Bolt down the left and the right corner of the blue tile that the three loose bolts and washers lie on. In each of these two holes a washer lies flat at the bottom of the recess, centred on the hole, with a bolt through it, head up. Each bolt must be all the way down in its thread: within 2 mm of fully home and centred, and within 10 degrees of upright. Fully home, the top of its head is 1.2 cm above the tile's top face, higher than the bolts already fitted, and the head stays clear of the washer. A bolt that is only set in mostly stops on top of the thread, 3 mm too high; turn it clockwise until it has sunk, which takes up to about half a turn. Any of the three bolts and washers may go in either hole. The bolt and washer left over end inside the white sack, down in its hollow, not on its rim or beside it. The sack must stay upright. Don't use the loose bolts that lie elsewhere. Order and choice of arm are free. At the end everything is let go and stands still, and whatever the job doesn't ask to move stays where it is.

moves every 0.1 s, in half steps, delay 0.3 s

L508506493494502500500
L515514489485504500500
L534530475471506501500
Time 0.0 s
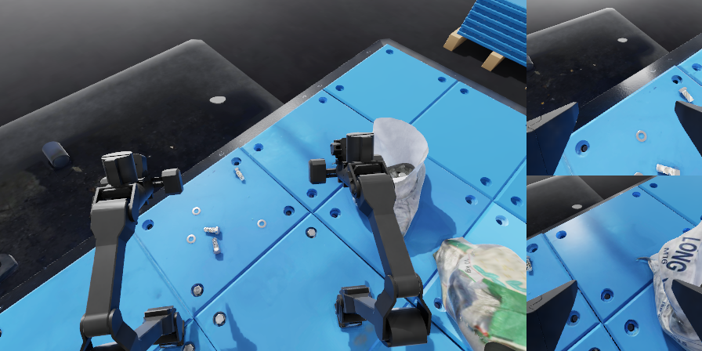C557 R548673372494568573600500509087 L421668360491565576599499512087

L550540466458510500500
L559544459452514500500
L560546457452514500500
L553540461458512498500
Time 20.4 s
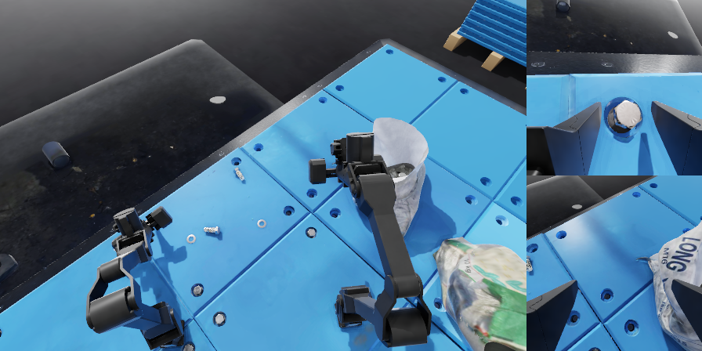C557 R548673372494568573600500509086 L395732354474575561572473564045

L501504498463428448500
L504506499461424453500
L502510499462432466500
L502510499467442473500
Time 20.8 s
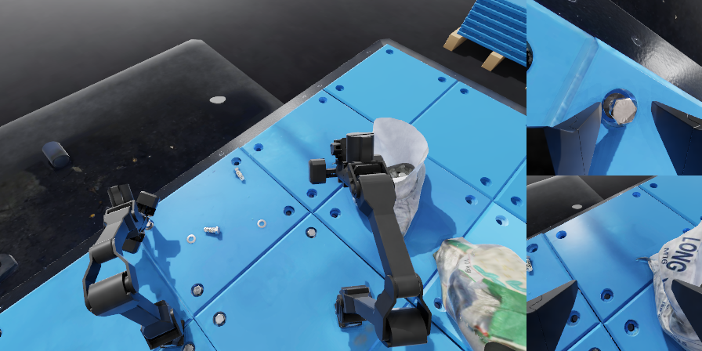C557 R548673372494568573600500509086 L395732353485593534527471592045

L500508500476462484492
L500504500485476492492
L500500500493488498489
L500500500498496499491
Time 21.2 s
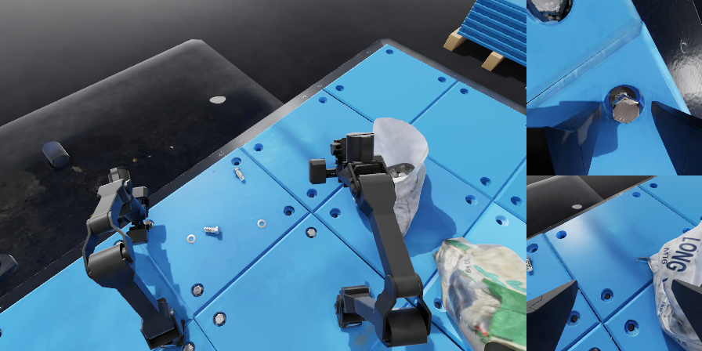C557 R548673372494568573600500509086 L396734353499600504476496597037

L500500500500500500489
L499500502502500499494
hold
hold
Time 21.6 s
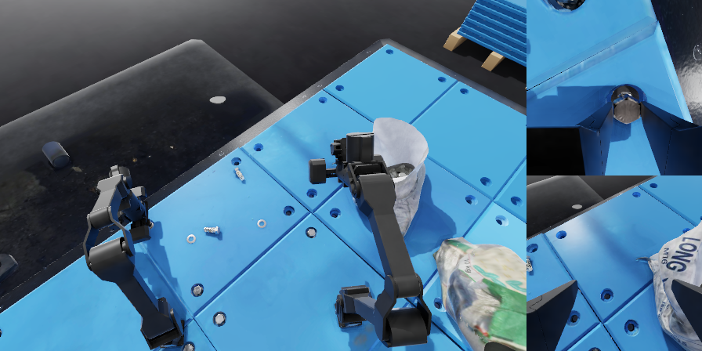C557 R548673372494568573600500509086 L396735353500600500471500596024

hold
L500500500500500500506
L500500500501534502500
L500500500499570504500
L500500500499588504500
L501502502499586502500
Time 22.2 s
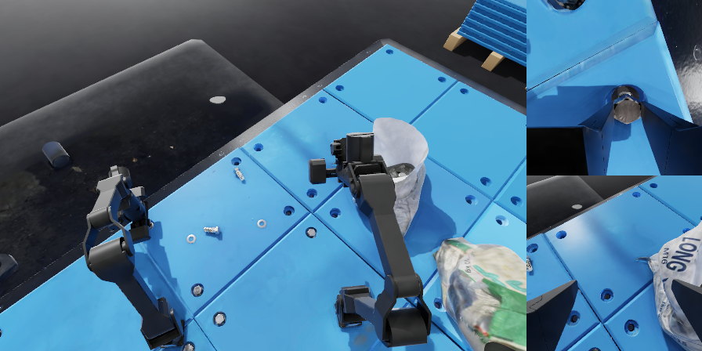C557 R548673372494568573600500509086 L396735353500600501474499597022

L498508501499584502500
L500510500499586502500
L499508498499586502500
L501506498499586502500
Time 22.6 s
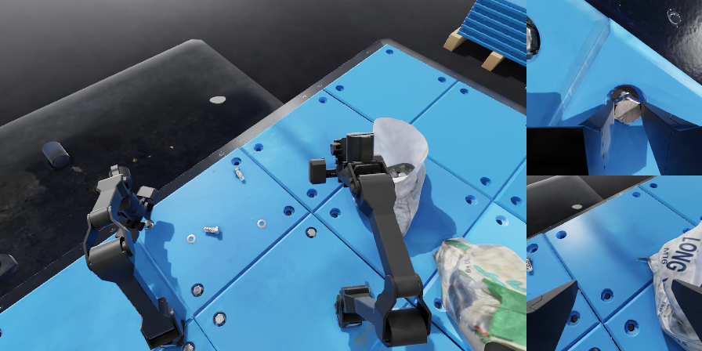C557 R548673372494568573600500509086 L396735353500600501530499595022

L501506498497586503500
L500500500500500500500
L500500500500500500500
L501502498499472498500
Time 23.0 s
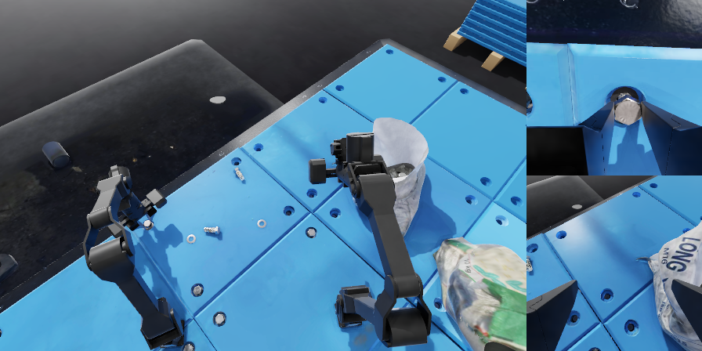C557 R548673372494568573600500509086 L396735354500600502571499571022

L501500498
hold
hold
hold
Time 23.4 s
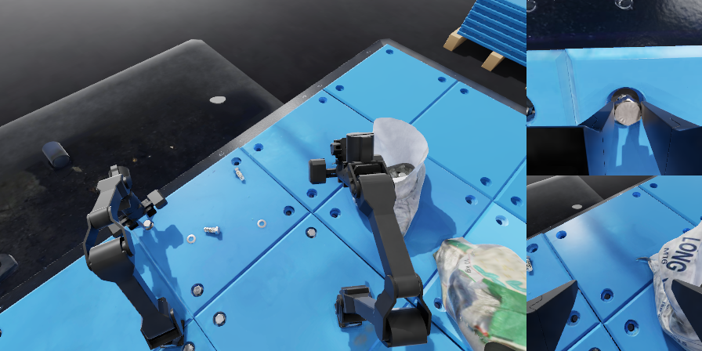C557 R548673372494568573600500509086 L396735354499600502575499566022

R488512495495498497500 L499502498498500501523
R474522491489494493500 L501502498498500501523
R447552483477486486460 L500500500500500500513
R426570477469482480460
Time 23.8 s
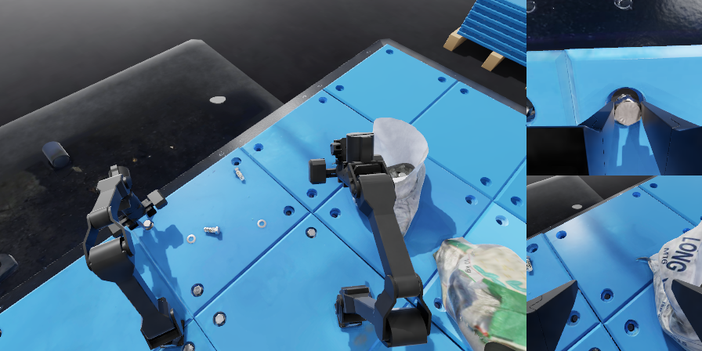C557 R547673372494569572600500509086 L396735354500600502575499566026

R410584471463476480474 L499484498
R407586470461474481500 L499466496
R407588470461472481511 L487436477
R405588470461472483500 L476418455499500502500
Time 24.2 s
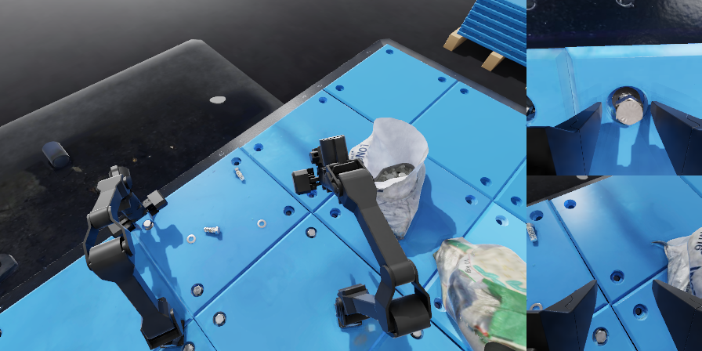C557 R536684367494580559597491521043 L396735353500600501575499566044

R407590470462472485500 L460420431501500504500
R409590469462470486500 L449432415502500506500
R409592469464470490500 L441452403502500506500
R412594471464470492500 L440462399500502508500
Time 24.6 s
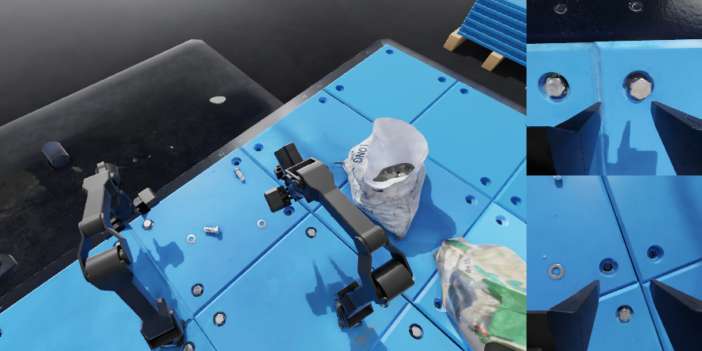C557 R517701361497594535590488542046 L392722347499600501574500567044

R428586476469476495500 L440472399502502508500
R444578482476482497500 L439476397502500506500
R467556489487490498500 L439482395500500506500
R484538495494494500500 L439486395500500506500
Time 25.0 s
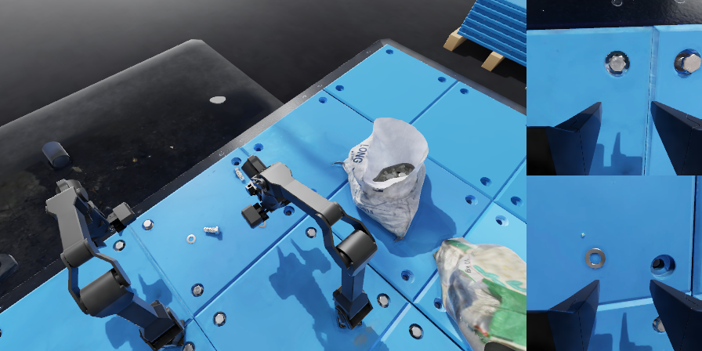C557 R499721354499600507578496563046 L379712326494600503575503566044

R496518499 L447488409500500506500
R500508500 L454490424
L470496451501502504500
L480498469
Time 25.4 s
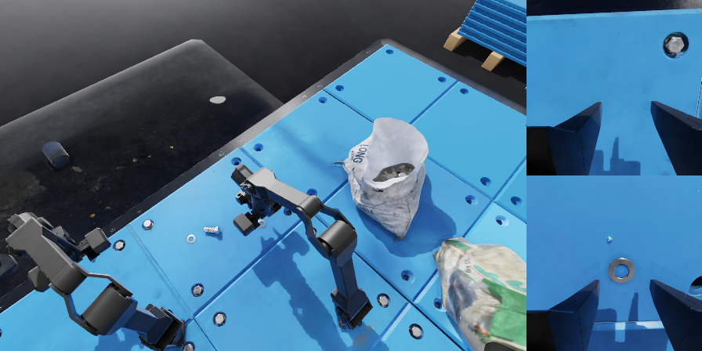C557 R494729353499600501575500566046 L369709308491600503574505567044

L494500487
L499498496
hold
hold
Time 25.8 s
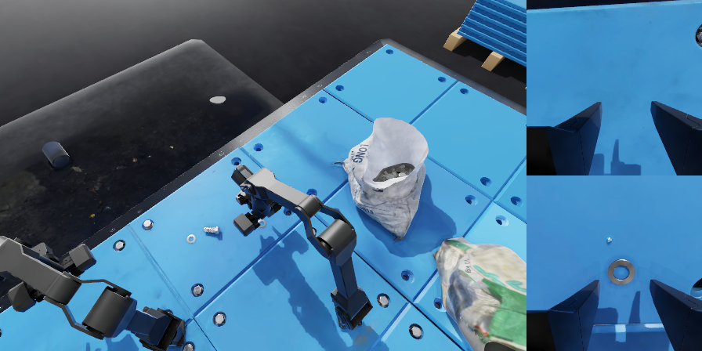C557 R494730353499600501575500566046 L363708298489599504574506566044

hold
R496508499
R496514501
R496522501
R496526501
R498524501
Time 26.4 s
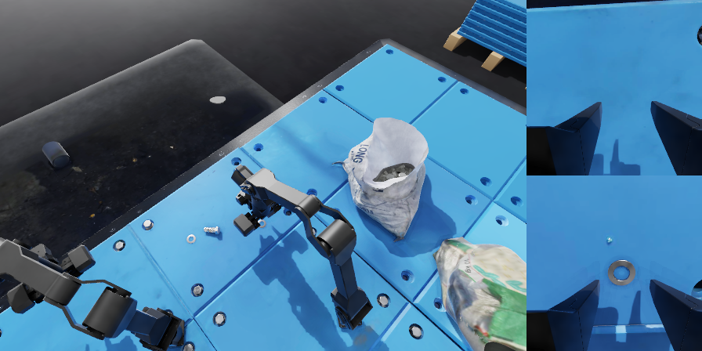C557 R494731353499600501575500566046 L363708298489599504574506567044

R498518501
R500512500499500498493
R500510500499500498493
R500504500500500500491
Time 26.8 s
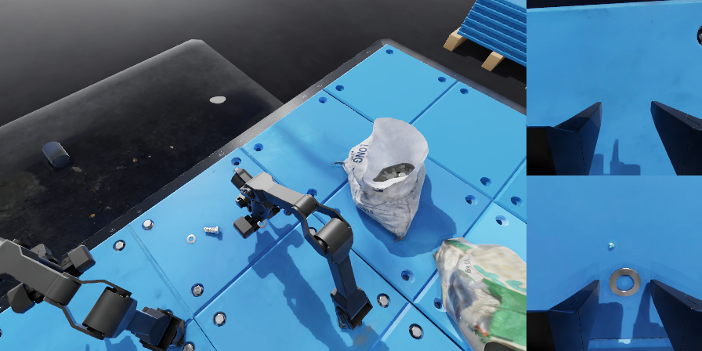C557 R494735353499600501575500567046 L363708298489599504574506567044

R499494504
R500498500502500499492
hold
R500500500500500500492
